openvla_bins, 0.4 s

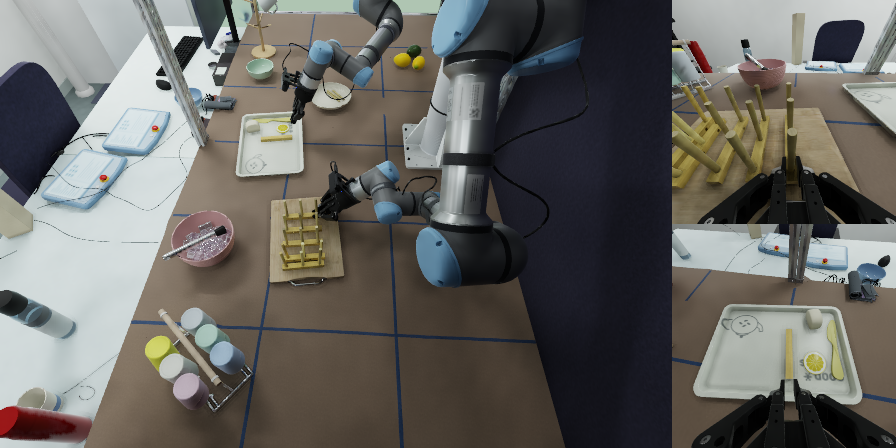R -174 -428 1403, -41 56 72, -12 -82 57, 17. L -70 -37 1220, -78 40 48, -7 -82 57, 18. Camera 1015, -1 -57 -82

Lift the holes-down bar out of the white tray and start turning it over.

128 128 128 128 128 128 47 128 128 128 128 128 128 1
